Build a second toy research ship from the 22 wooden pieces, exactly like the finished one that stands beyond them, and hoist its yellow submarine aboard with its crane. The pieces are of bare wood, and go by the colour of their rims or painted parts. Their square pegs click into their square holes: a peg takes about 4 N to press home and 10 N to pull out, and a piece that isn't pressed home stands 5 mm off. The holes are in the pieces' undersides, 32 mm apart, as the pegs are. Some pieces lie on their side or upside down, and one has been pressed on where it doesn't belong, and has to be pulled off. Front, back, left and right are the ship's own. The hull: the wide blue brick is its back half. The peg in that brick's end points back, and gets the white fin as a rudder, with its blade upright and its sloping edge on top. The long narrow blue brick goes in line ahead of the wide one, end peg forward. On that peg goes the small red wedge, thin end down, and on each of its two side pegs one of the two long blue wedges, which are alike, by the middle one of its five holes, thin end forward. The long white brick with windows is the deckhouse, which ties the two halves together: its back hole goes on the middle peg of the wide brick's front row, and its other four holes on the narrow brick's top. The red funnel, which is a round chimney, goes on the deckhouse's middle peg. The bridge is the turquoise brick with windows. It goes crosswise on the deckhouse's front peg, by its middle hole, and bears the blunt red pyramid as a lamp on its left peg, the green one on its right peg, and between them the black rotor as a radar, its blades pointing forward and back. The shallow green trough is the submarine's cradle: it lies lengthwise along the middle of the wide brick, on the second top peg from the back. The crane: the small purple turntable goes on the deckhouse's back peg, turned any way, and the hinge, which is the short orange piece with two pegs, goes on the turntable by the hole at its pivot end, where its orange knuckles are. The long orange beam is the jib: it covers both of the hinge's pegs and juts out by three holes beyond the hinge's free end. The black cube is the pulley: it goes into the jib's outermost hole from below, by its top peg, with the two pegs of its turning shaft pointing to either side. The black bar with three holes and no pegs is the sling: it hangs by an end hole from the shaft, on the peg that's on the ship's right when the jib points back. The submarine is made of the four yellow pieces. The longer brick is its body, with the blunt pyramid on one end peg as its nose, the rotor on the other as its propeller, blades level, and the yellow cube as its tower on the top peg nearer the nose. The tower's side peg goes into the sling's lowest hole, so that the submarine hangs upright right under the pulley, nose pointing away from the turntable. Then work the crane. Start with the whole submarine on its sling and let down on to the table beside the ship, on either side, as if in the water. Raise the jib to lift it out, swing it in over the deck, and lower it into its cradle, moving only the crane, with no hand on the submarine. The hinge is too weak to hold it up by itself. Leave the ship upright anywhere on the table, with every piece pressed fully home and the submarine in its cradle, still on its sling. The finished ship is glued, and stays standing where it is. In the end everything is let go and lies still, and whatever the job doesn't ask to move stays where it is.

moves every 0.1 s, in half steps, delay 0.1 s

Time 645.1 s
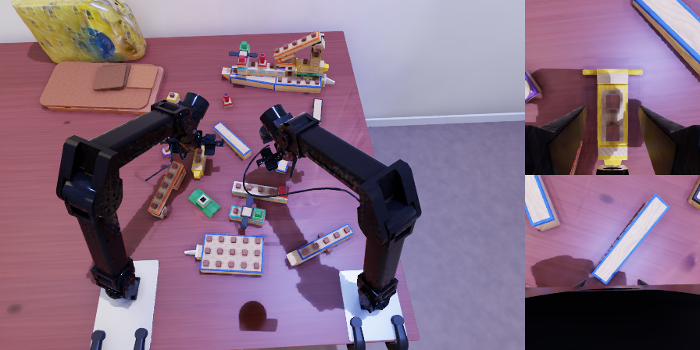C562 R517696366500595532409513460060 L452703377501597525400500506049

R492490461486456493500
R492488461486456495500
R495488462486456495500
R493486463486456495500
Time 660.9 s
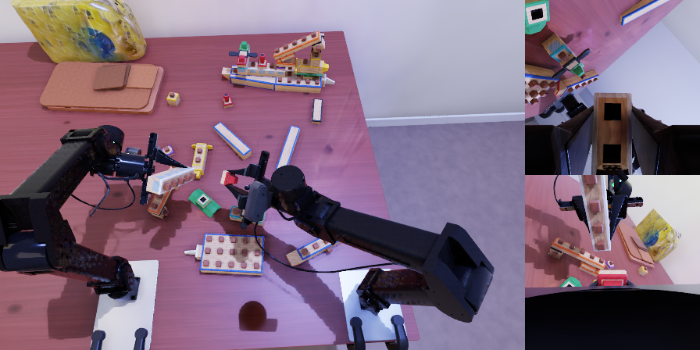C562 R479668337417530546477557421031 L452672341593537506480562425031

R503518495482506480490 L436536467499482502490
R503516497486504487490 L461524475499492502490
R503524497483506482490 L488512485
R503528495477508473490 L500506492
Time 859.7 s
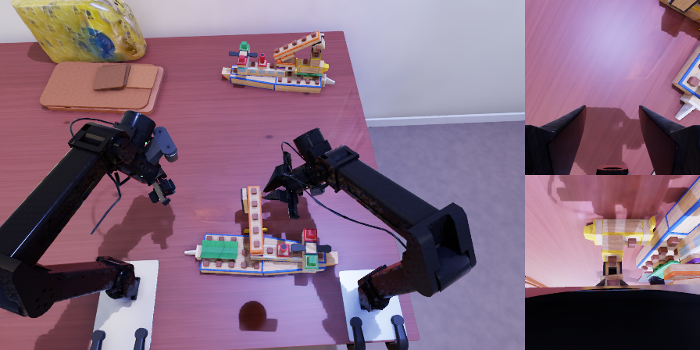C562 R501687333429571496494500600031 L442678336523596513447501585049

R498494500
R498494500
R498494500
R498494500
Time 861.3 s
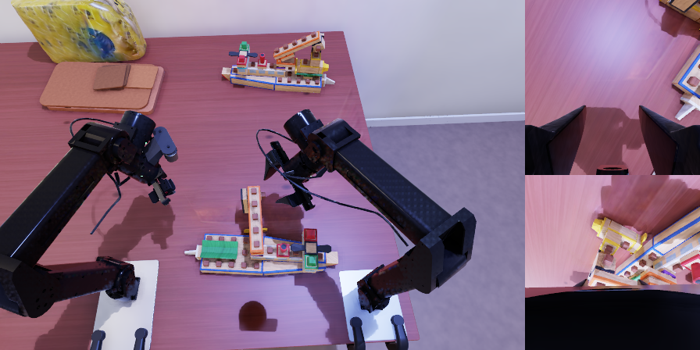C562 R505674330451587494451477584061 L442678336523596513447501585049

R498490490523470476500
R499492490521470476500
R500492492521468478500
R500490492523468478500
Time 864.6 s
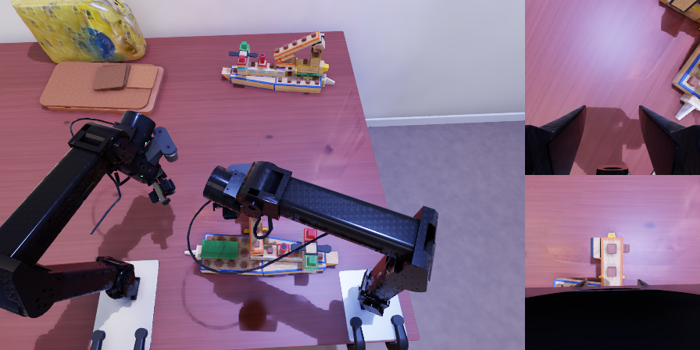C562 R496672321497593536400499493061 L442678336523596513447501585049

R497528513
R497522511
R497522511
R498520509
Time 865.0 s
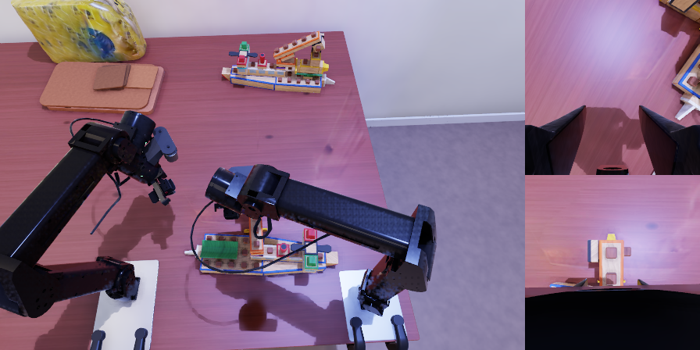C562 R496677323497593537400499493061 L442678336523596513447501585049

R498518507
R497514505
R498514507
R498516507
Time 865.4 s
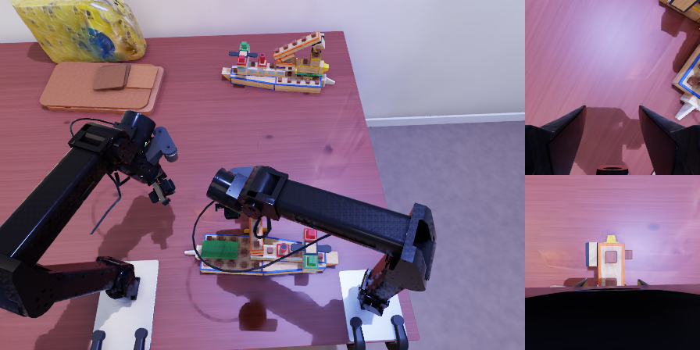C562 R496680325497593537400499493061 L442678336523596513447501585049

R499516504
R499510502
R498504500
R498504500500500498460
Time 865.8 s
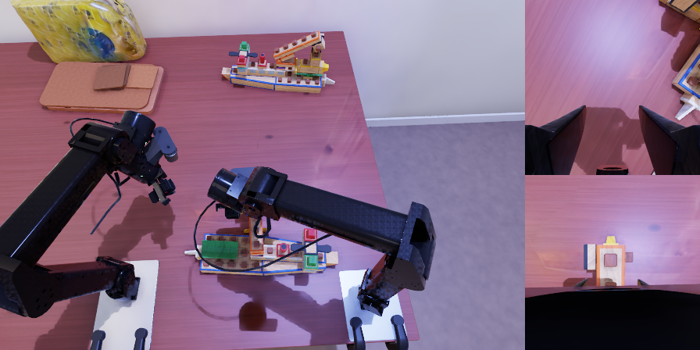C562 R496681325497593537400499493061 L442678336523596513447501585049

R498504500500500498460
R498502500500500500460
R500500500500500500469
R500500500500500500469
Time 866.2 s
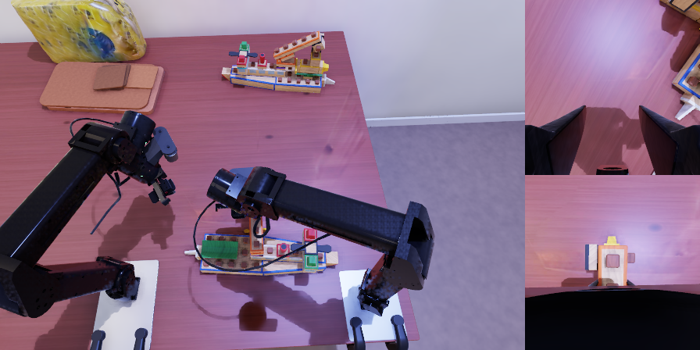C562 R496682325497593537400500493031 L442678336523596513447501585049

R500500500500500500469
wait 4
R500492498508500500490
R501484496516500500490
R502472493531500500490
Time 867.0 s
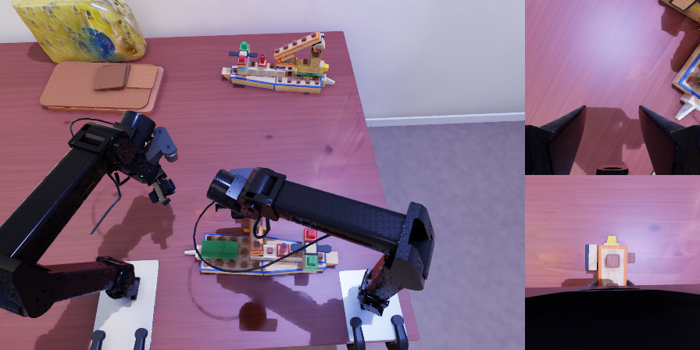C562 R496681325497591541400500493031 L442678336523596513447501585049

R503466489539502500490
R503464487542500502490
R502466485540500502490
R494472485536488503490
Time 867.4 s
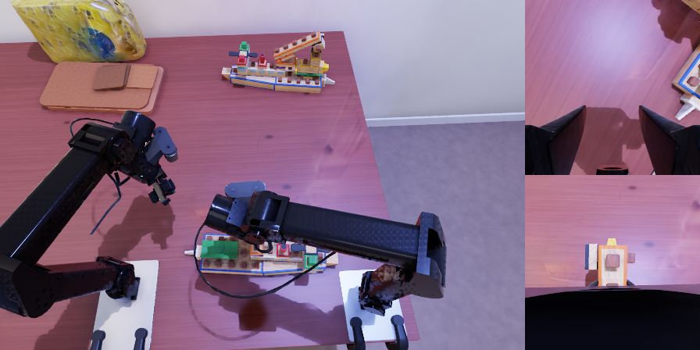C562 R496675323495578563400501492031 L442678336523596513447501585049

R488476485532478504490
R483480484526470504490
R481482482521466503490
R478488485517460502490
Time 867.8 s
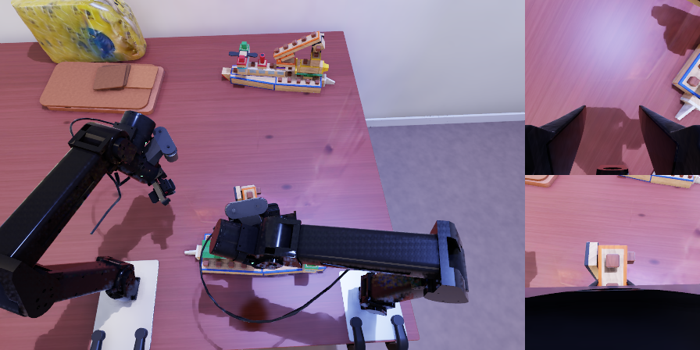C562 R493671320481565574403499476031 L442678336523596513447501585049

R476492486513458501490
R477492483510456499490
R477494483510456499490
R479496483508456500490
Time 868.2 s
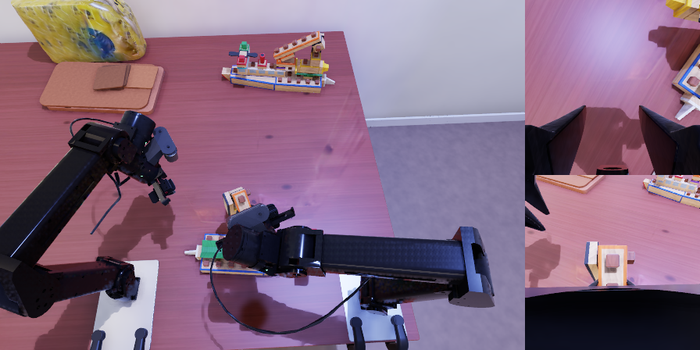C562 R489669317461559571412499452031 L442678336523596513447501585049

R479496481506454499490
R479498481504454499490
R481500480501454498490
R482500480501454498490
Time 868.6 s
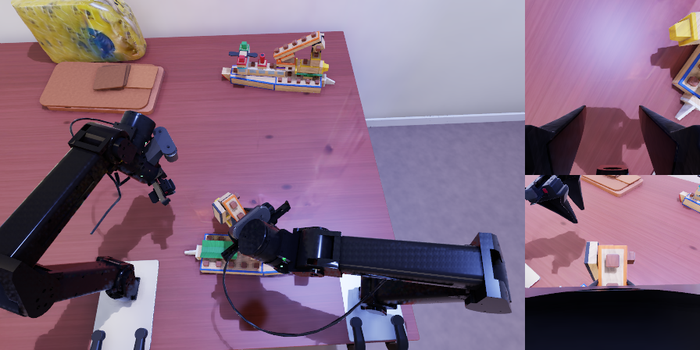C562 R486669314442557558428499430031 L442678336523596513447501585049

R482500478501454498490
R483500475503454497490
R485500475504452499490
R489500474502452500490
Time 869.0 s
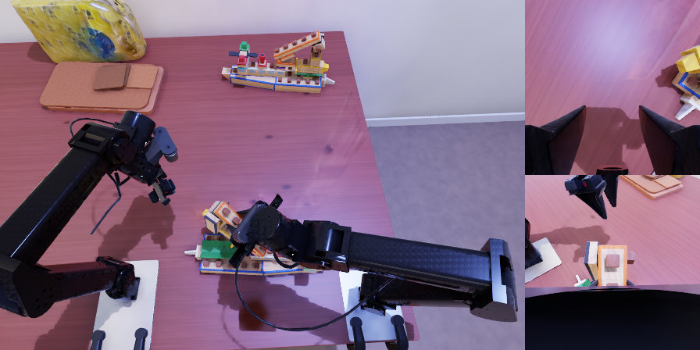C562 R483669310429557540450499413031 L442678336523596513447501585049

R489500474502454500490
R492500475502458500490
R496500476502462500490
R497500480502468500490
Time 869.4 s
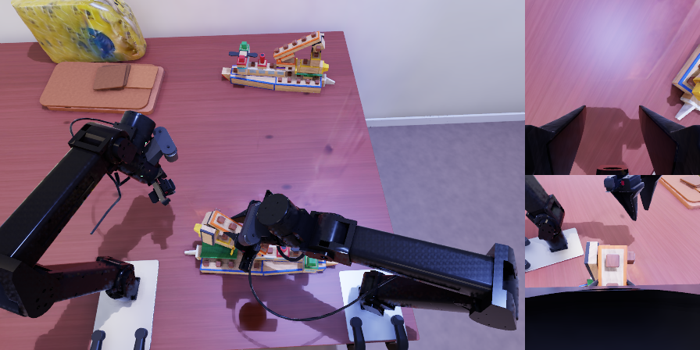C562 R481669306421557521474499403031 L442678336523596513447501585049

R499500482502470500490
R499500482502468500490
R499500482502470500490
R501500487502482500490
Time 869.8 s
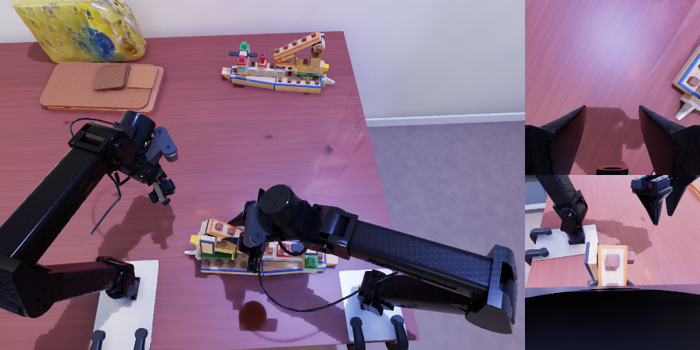C562 R480669303418557506492500400031 L442678336523596513447501585049

R500500494502492500490
R502500500
hold
hold
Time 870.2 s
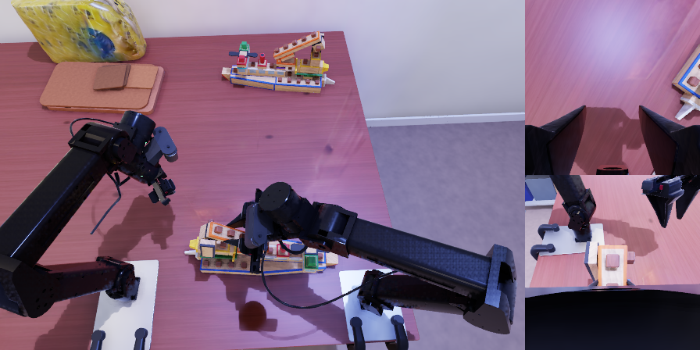C562 R480669302418557504495500400031 L442678336523596513447501585049

hold
hold
hold
hold
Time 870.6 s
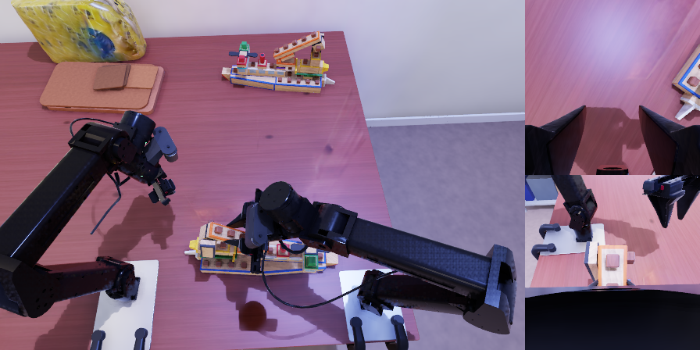C562 R480669302418557504496500400031 L442678336523596513447501585049

R496506501499500494490
R492510500499502488490
R490512501500502484490
R490512501500502484490
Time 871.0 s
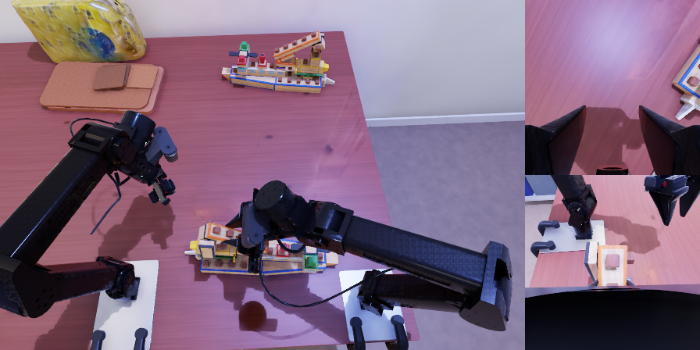C562 R479670302422562503496500400031 L442678336523596513447501585049

R494508500499502490490
R496508499498500490490
R492512500499500486490
R494510500499500490490
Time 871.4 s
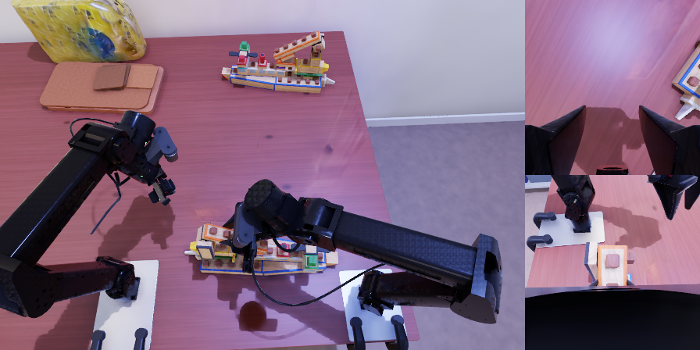C562 R478671303427568503495499400031 L442678336523596513447501585049

R498506499
R500504498
R500504498
R500504498
R500504498
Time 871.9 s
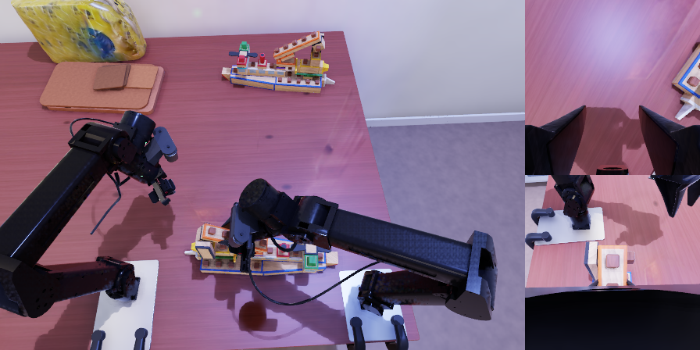C562 R477671302428569503495500400031 L442678336523596513447501585049

R500504498
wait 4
R500502500500500498521
R500502502500500498521
R500502500498500500517
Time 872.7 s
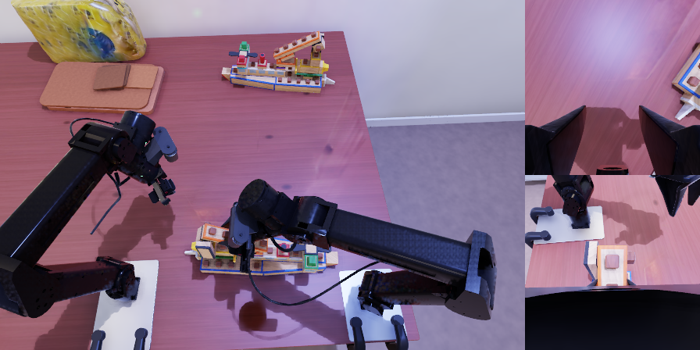C562 R478674303431572504495501400049 L442678336523596513447501585049

R495488497498498507500
R493486498498498507500
R495490497
R496492499
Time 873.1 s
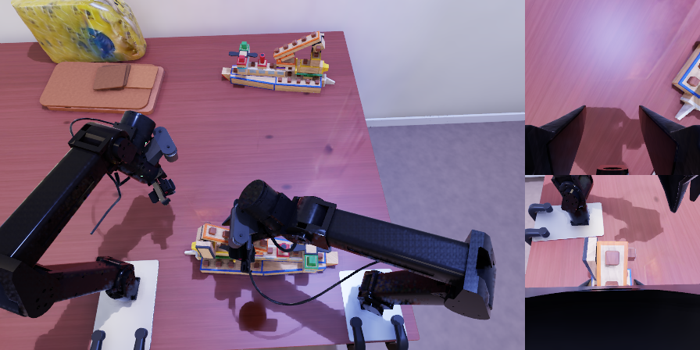C562 R478673303429571503496500400051 L442678336523596513447501585049

R520474499500502502500
R546454501500504502500
R564468515500514500500
R568498526500522498500
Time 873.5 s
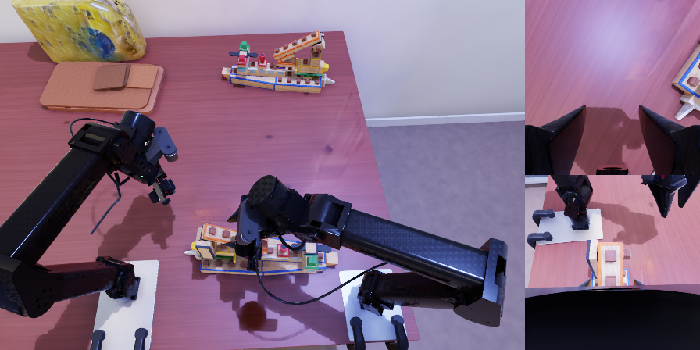C562 R484665304427568507492501400051 L442678336523596513447501585049

R572516533499528494500
R571516538499530496500
R570516540499530496500
R568520541499528496500
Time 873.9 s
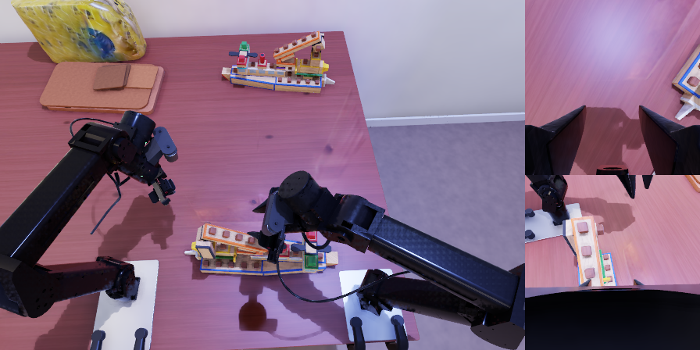C562 R498668311430569520474500404051 L442678336523596513447501585049

R546516528500518498500
R548514527500518498500
R558514533500522498500
R567516535500524498500
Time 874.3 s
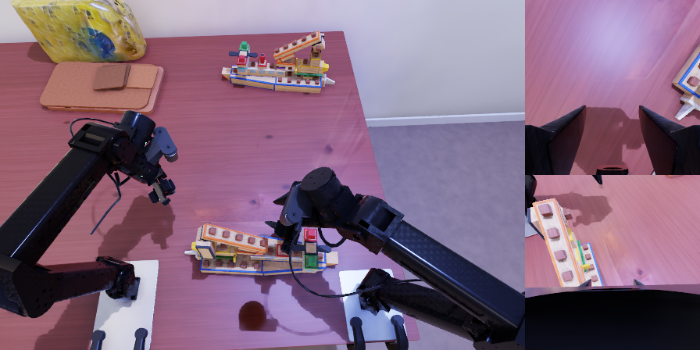C562 R508670317434569530459501409051 L442678336523596513447501585049

R545514522500516498500
R545514522500516498500
R550514527500518498500
R552514526500518498500
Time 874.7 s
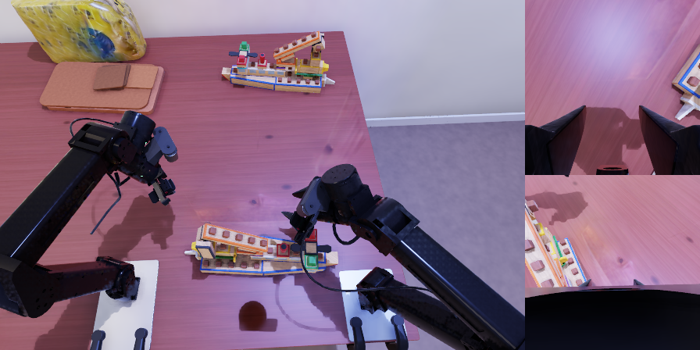C562 R518672323439569539447501416051 L442678336523596513447501585049

R542512520500512498500
R528508512500508498500
R523508509500506498500
R520508507498506499500
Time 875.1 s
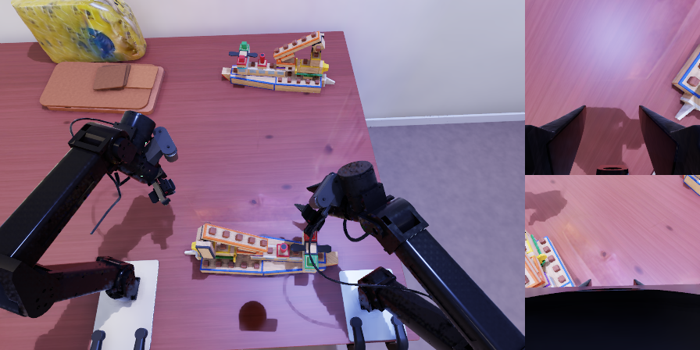C562 R524673327442569544440501420051 L442678336523596513447501585049

R520508507498506499500
R516508504
R514508505500504500500
R513506503
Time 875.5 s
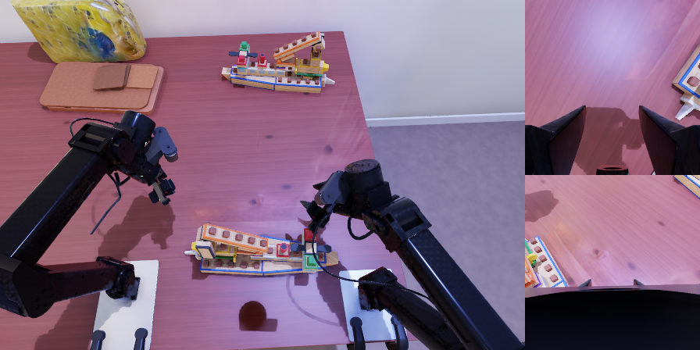C562 R528674329444569546437500423051 L442678336523596513447501585049

R514504505500504500500
R512504505
R507504502
R502504500
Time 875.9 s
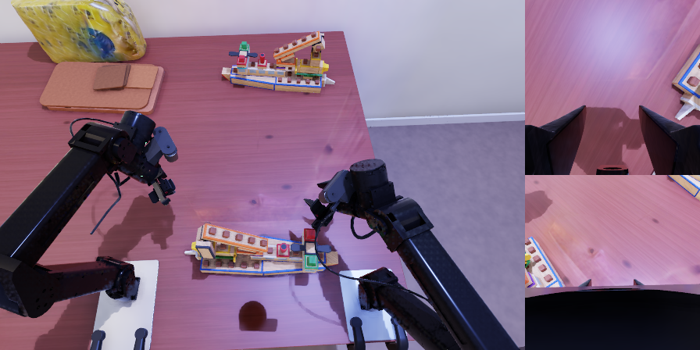C562 R530674330445569548435500424051 L442678336523596513447501585049

R500504498
R501504498
R501502498
hold
hold
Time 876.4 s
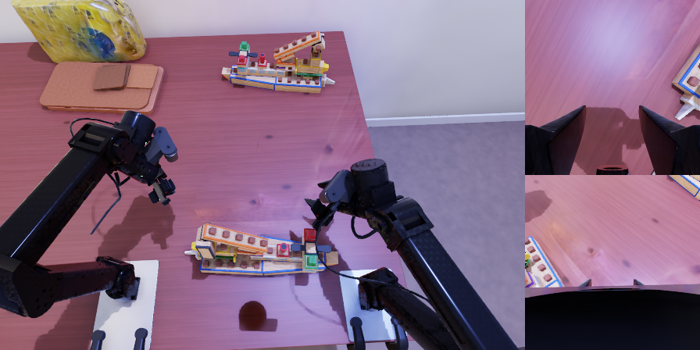C562 R530674330445569547435500424051 L442678336523596513447501585049

hold
hold
hold
hold
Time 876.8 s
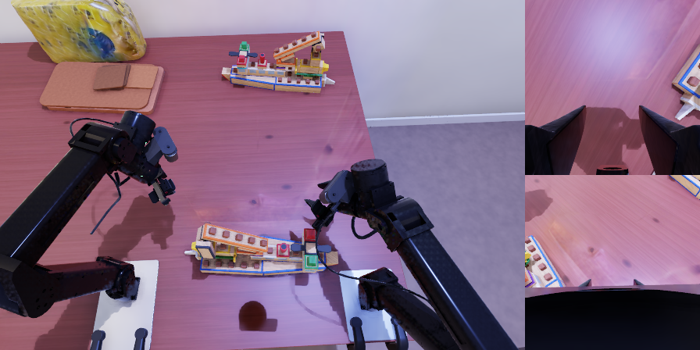C562 R530674330445569547435500424051 L442678336523596513447501585049

hold
hold
hold
hold
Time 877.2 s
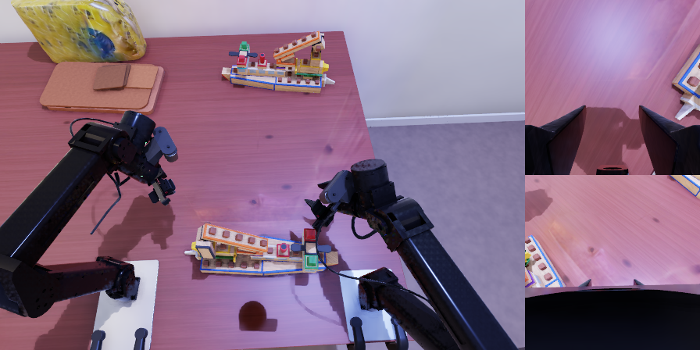C562 R530674330445569547435500424051 L442678336523596513447501585049

hold
hold
hold
hold
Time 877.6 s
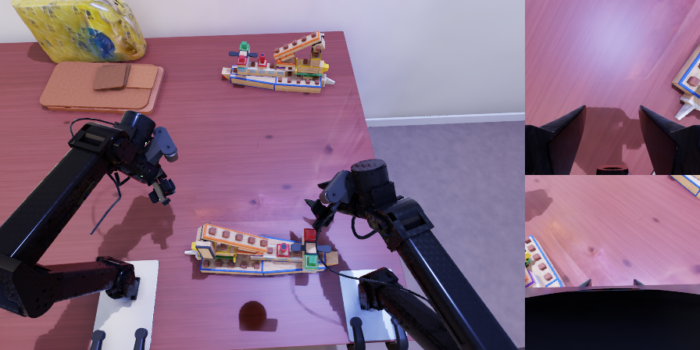C562 R530674330445569547435500424051 L442678336523596513447501585049

done
